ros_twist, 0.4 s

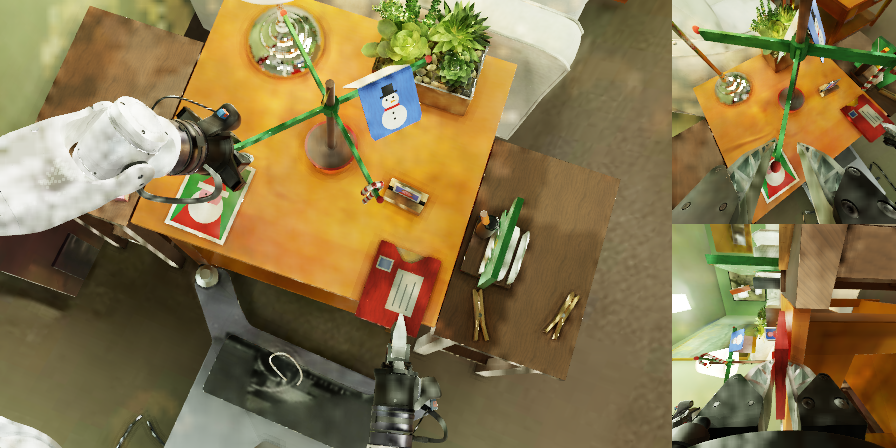R 375 -113 12, 95 31 -3, -3 -1 -100, 12. L 501 223 246, 41 -24 -88, -50 -87 1, 29. Camera 224 -60 1336, 20 9 -98, 39 -92 0

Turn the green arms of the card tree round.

right_twist: {linear: {x: 0.001, y: 0.000, z: -0.001}, angular: {x: -0.01, y: 0.01, z: 0.02}}
right_gripper: {position: 0.000}
left_twist: {linear: {x: -0.027, y: -0.040, z: 0.000}, angular: {x: 0.00, y: 0.01, z: 0.13}}
left_gripper: {position: 0.028}
